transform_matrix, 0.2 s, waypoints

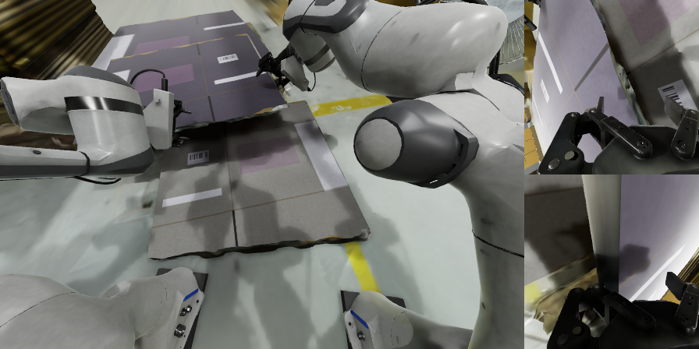R 815 86 243, 21 71 -67, -25 70 67, 88. L 517 337 242, 67 -23 -71, -68 19 -71, 87. Camera 125 10 605, 49 9 -86, 10 -99 -5
right matrix: -0.946 -0.247 0.210 0.815 -0.024 0.699 0.715 0.086 -0.324 0.671 -0.667 0.243; gripper: 0.088
left matrix: -0.298 -0.682 0.668 0.517 -0.954 0.194 -0.228 0.337 0.026 -0.706 -0.708 0.242; gripper: 0.087

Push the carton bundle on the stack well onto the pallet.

right matrix: -0.946 -0.248 0.211 0.815 -0.024 0.699 0.715 0.086 -0.324 0.671 -0.667 0.244
left matrix: -0.266 -0.691 0.673 0.528 -0.964 0.190 -0.186 0.332 0.001 -0.698 -0.716 0.240
